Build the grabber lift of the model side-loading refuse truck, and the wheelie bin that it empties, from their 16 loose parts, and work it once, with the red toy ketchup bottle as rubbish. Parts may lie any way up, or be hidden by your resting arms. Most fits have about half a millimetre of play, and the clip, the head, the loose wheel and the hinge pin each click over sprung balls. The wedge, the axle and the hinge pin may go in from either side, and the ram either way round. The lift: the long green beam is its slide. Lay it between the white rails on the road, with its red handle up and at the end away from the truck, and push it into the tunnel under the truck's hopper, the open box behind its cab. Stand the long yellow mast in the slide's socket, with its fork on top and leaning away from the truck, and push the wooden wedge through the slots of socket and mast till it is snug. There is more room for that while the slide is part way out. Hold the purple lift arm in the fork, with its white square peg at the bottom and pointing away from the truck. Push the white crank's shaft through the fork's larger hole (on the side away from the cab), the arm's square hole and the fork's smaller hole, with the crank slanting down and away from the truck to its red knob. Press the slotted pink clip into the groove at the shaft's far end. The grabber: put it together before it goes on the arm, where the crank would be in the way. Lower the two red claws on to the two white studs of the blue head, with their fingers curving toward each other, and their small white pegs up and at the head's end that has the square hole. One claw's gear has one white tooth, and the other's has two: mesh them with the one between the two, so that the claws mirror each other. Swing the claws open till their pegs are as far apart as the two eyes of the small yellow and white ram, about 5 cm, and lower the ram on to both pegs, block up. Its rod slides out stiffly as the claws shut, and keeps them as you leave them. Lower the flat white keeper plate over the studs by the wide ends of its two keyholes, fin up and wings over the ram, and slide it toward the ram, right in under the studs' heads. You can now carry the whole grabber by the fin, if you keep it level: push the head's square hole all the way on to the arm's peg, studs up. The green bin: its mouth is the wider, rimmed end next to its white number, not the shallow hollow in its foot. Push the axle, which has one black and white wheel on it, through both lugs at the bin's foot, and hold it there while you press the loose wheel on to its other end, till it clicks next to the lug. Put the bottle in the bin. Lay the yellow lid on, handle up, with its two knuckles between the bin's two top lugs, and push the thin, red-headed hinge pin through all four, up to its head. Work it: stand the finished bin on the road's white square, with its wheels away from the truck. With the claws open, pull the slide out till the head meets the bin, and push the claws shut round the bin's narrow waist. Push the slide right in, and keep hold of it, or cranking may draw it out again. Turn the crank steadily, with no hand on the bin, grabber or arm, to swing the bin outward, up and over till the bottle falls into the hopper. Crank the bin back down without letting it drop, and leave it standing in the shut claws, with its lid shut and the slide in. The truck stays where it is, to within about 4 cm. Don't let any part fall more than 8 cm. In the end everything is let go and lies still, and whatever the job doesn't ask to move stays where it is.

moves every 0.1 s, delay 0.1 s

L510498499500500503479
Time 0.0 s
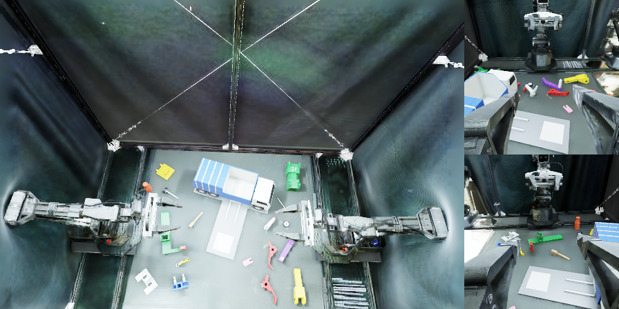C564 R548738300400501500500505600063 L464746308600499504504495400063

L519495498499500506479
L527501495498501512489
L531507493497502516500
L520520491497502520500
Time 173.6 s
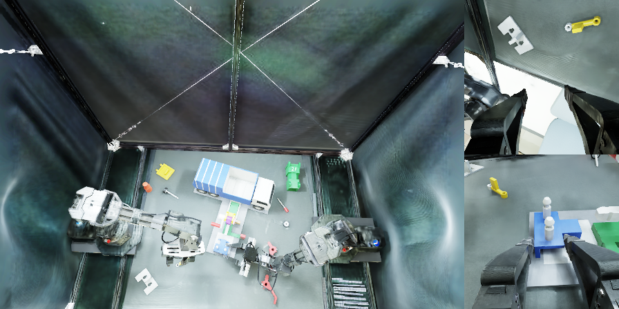C564 R504809286407527526528503596032 L457778268457585469588547507043

hold
hold
R500500500499501500514
R500500500499500500510
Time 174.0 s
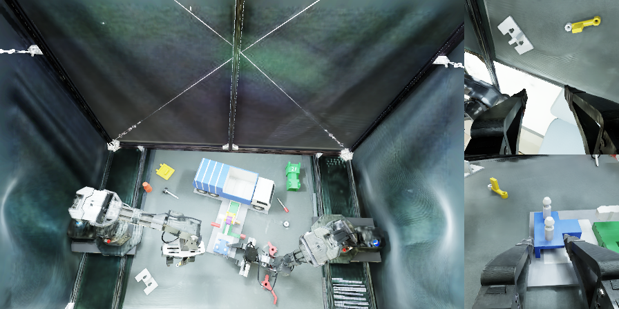C564 R504809286407527526528504596033 L457778268457585469588547507043

R500501500499500500508
hold
hold
hold
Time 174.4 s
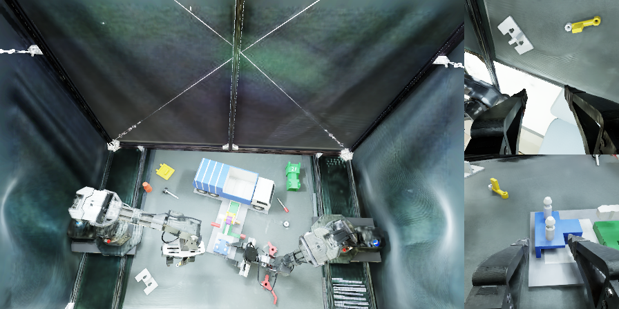C564 R504810286407527526528505596042 L457778268457585469588547507043

R507498499
R514496497501500500500
R525493493
R532488491
R536487492498505497500
R538487495495511494500
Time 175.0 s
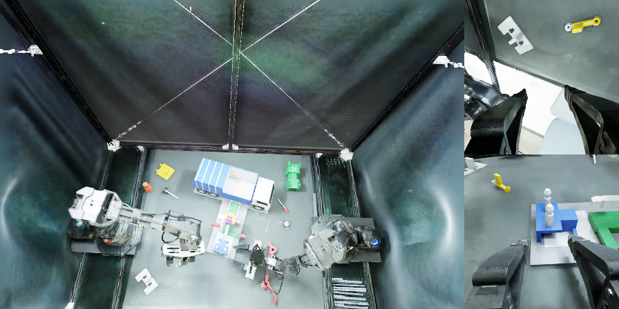C564 R515807282409529529532505595042 L457778268457585469588547507043

R539489497493515491500
R539492499492517489500
R539494501492518488500
R539495503491518488500
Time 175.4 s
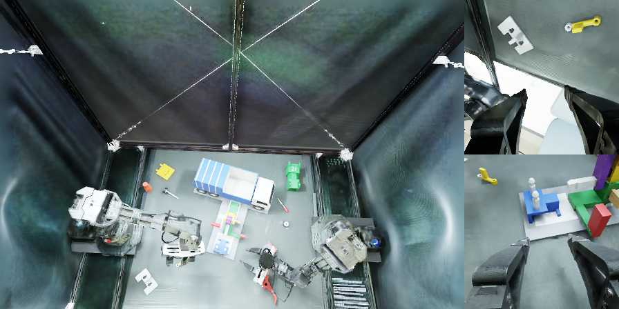C564 R525804282419541542548507587042 L457778268457585469588547507043

R539496503491518489500
R537495502491518489500
R537496501491518489500
R536496502490518489500
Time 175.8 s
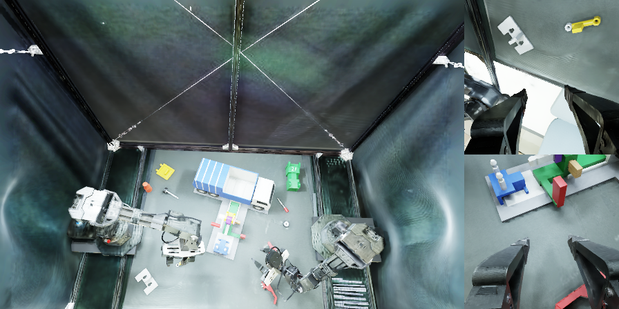C564 R538803283436556553568507573042 L457778268457585469588547507043

R533497503491517490500
R528498503492514492500
R523498503494512494500
R514498501496507496500
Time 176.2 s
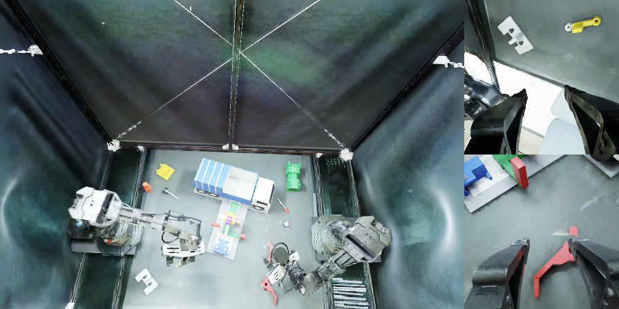C564 R548803285454567558581505558042 L457778268457585469588548507043

R509501501497504497500
R507503502497503497500
R507503505498503497500
R507503506498504497500
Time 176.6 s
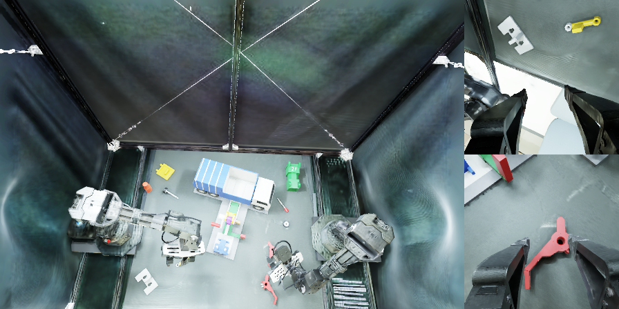C564 R551804285459570558584504554042 L457778268457585469588548507043

R507504507498504497500
R507504508499503497500
R507504508499503497500
R507503507499502498500
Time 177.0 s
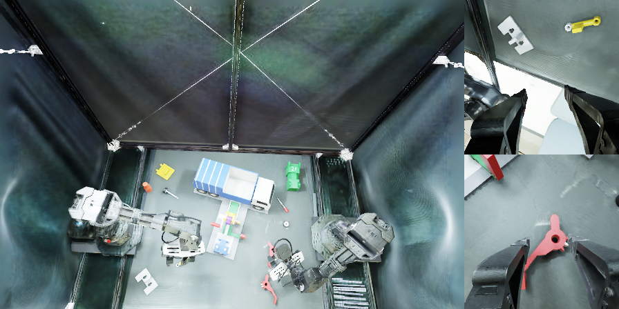C564 R553805287463572559587504550042 L457778268457585469588548507043

R505502506
R503501504
R502501504
R503501504
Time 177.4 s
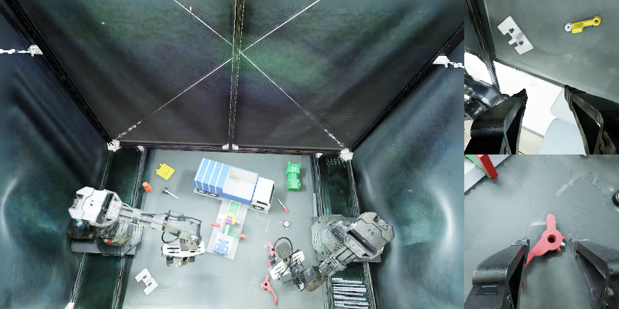C564 R553805287464573558587504549042 L457778268457585469588548507043

R503501504
R502500503
hold
hold
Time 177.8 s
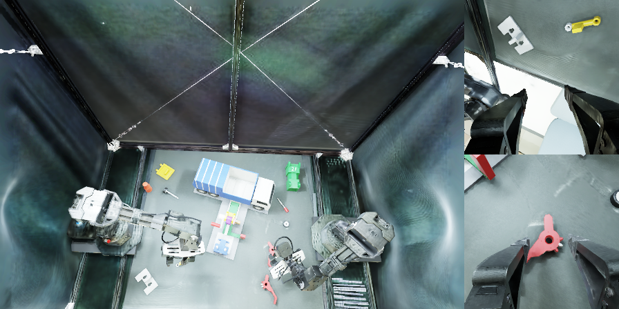C564 R554805288464573558587503549042 L457778268457585469588548507043

hold
R499501504501501500487
R498503506502503500487
R496508510502502500493
R495512512
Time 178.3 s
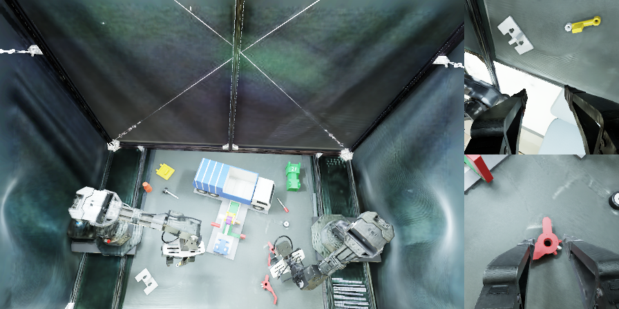C564 R554806290465572560588503548029 L457778268457585469588548507043

R494513511
R497510508
R498509506
R498509506
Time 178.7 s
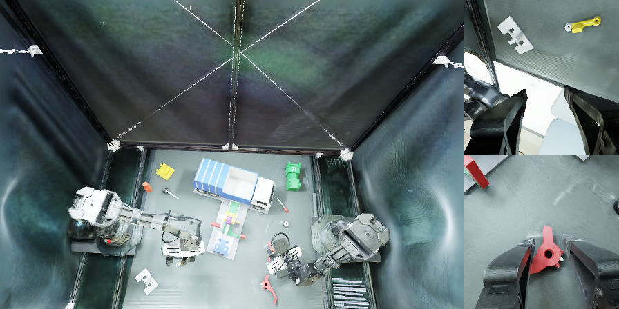C564 R552809293465572560588503547029 L457778268457585469588548507043

R498509507
R498509507
R498509507
R498508507
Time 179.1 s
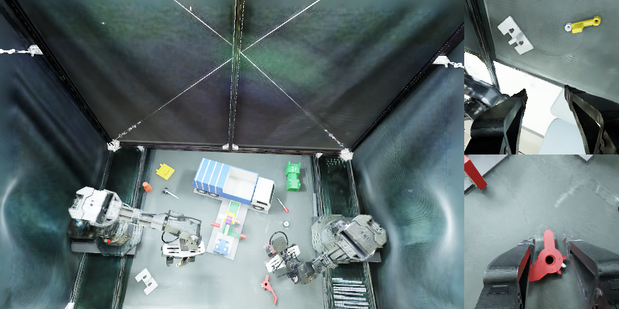C564 R551811294465572560588503548029 L457778268457585469588548507043

R499506505
R500505502
R501504501
R501503501
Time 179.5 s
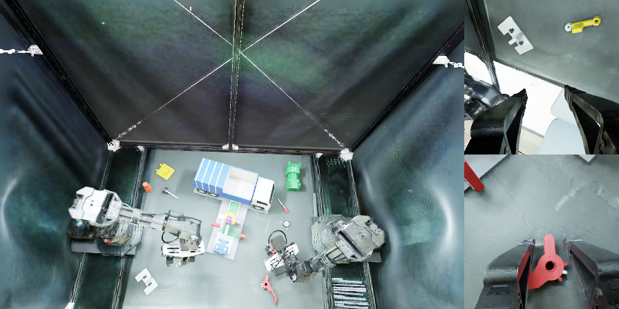C564 R550812295466572560588503547029 L457778268457585469588548507043

R501503501
R501503501
R501502501
hold
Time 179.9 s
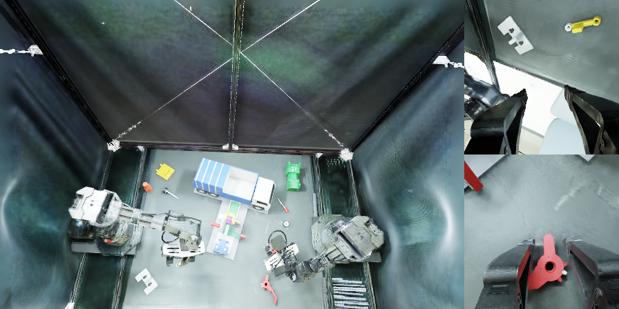C564 R550813296466572560588502547029 L457778268457585469588548507043

hold
hold
R500500500500500500471
R500500500500500500471
R501500501501500500486
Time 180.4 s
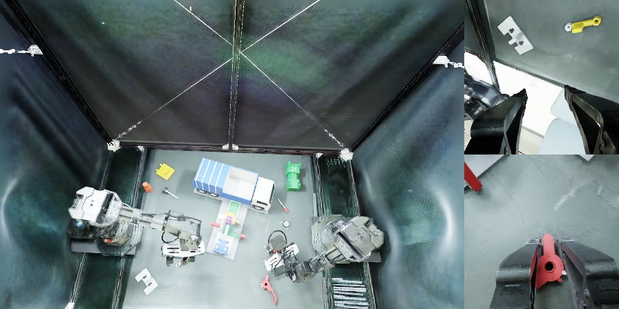C564 R551813296466572560588502547011 L457778268457585469588548507043

R500500500500500500491
R500500500500500500491
R500500500500500500491
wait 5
R500495500 L503497500499498497479
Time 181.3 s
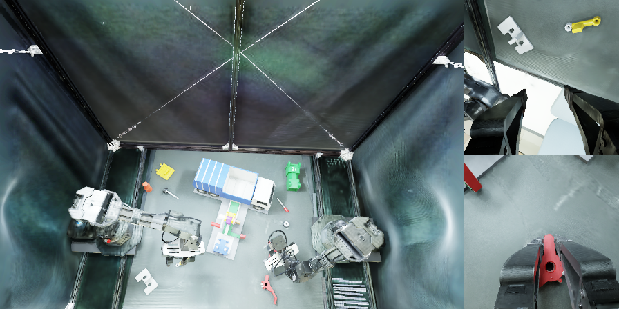C564 R551813296466572561588502547011 L457778268457585469588548507043

R500489500 L507494500497496493479
R500480499 L510492501495492487488
R499473499 L511491502493489484500
R495469498497502508491 L512490502492487482500
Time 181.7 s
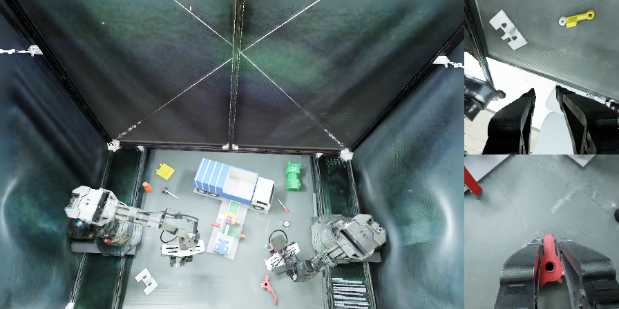C564 R551808296467572561588500547011 L459776268469587462592538511023

R489468497493504514491 L511490502492487481500
R485471496491504518491 L511490501493487481500
R483474496491504520491 L513490502493486480500
R482477497491504520491 L513490502494486480500
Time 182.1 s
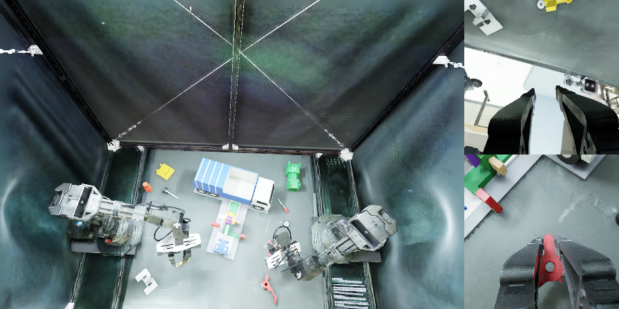C564 R548799296457569557589521541011 L462773268495587451596518523023

R481479497491503520491 L514490503494486480500
R479479497491503521491 L514490502495487481500
R479479497491503521491 L514490503495486481500
R478480498492504520491 L515490503495486480500
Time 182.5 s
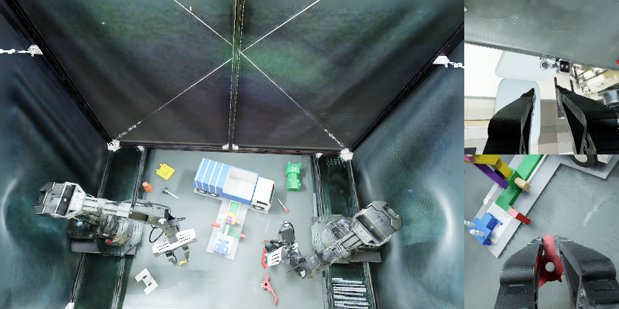C564 R542793295443563553582547533011 L466770268523582447593498537023

R478480498492504520491 L515489503496486480500
R477480497492504520491 L516488502497486481500
R477481497492503520491 L516489502497487481500
R477482497492503520491 L516488502498487481500
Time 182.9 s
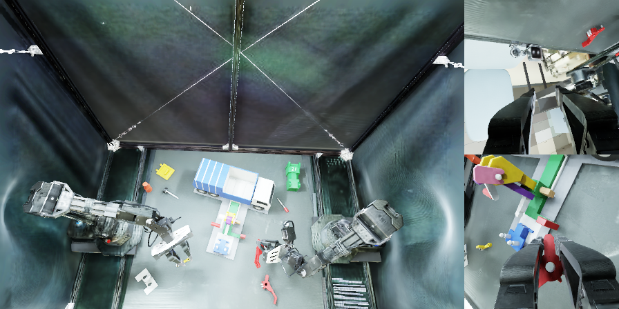C564 R536787295432553551570569521011 L471767269549571449583480552023

R477482497492503520491 L517488503498486481500
R477482497493504520491 L518487503499485481500
R476482497493504520491 L519488504500484482500
R475481497493504520491 L520488504501483484500
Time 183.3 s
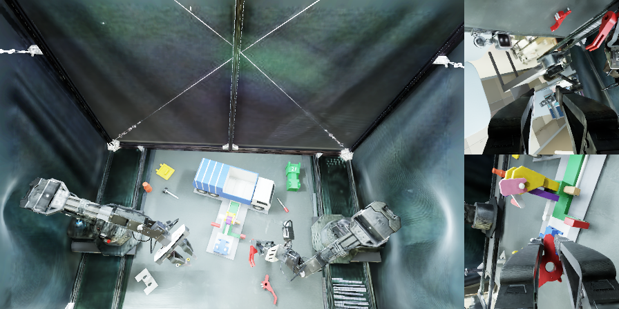C564 R530783295424541550552585509011 L477763270572556459566464566023

R474481496493504520491 L520488505502482484500
R474481496493504521491 L521489505504481486500
R474480496492504521491 L521491506506480488500
R474480496492504521491 L521491507506479490500
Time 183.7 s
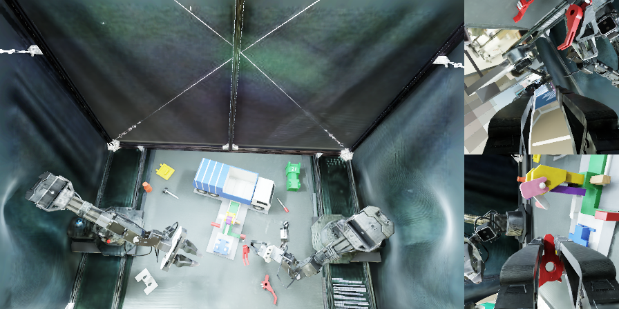C564 R523779294419527552530595498011 L483759270588543478543452576023

R474480496492504521491 L522488506507479490500
R475480497493504520491 L522488506508479492500
R476481497494504519491 L520489505508480493500
R481484497496503514491 L514491503506486495500
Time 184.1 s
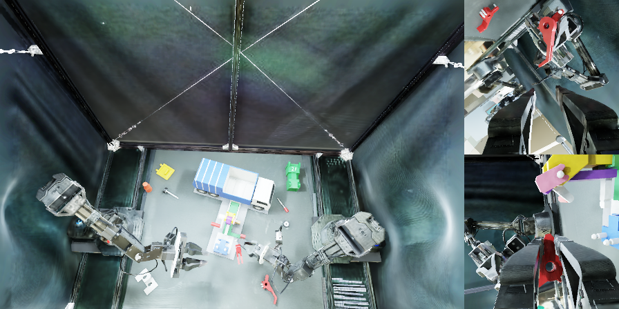C564 R515775294417511555505599486011 L491757272594535506517442580023

R484487497497502510491 L512493503504490496500
R486486497497502508491 L511494503504492497500
R487488498498501507491 L511494503504493498500
R487487499498501506491 L509494501503494498500
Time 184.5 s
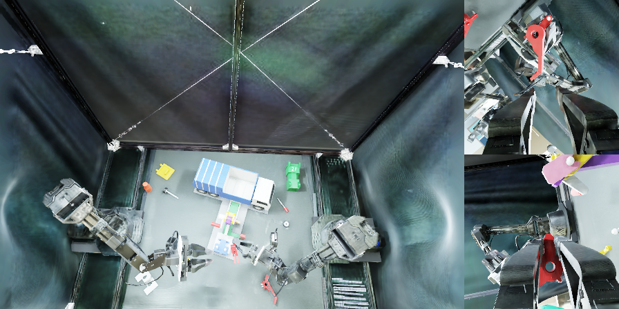C564 R512773293417507556497599484011 L494756273593533515509439579023

R488488499498501506491 L509494501503495498500
R488489498498501506491 L508495500503495498500
R489488498498501506491 L508495501503495498500
R491489499499501504491 L507495500502497498500
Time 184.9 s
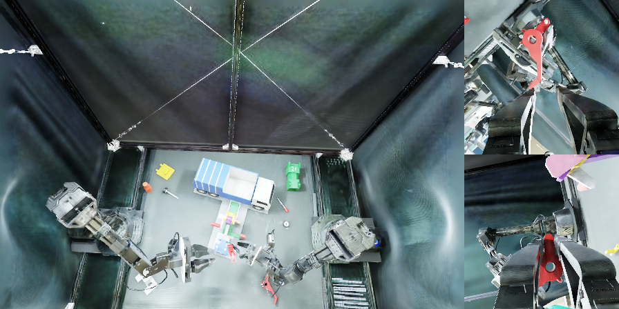C564 R509772293417504556492598482011 L496756274592532522503438578023

R493490500500501503491 L505495500502498498500
R495491499 L503494499
R496492499 L503494499
R496492499 L502495498
